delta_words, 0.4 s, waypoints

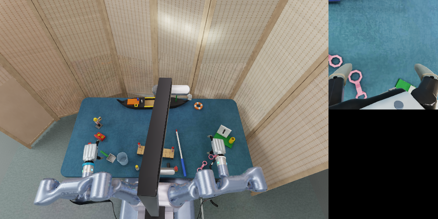R 327 1183 492, -32 87 37, 7 -37 93, 99, tips 5 44 132, 6 159 139, -7 87 84, -25 86 81, -44 91 80. L -401 1160 445, 27 85 46, -19 -42 89, 98, tips -1 38 136, -2 153 144, 11 83 87, 29 83 82, 48 89 80. Camera 1333, 1 83 55, 100 -2 0

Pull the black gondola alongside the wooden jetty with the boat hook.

R left 19 down 10 near 16 tipaway 3 ccw 10 tipright 6 close 10t500501500i500497501
